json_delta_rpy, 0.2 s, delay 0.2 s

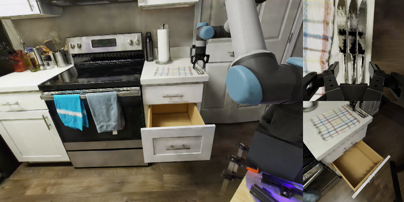R 606 -423 31, 0 0 -100, -68 -73 0, 58. Camera -9 607 355, 67 -58 -46, -67 -74 -6

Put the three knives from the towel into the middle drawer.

{"arm": {"position": {"x": 0.0, "y": -0.1, "z": -3.2}}}
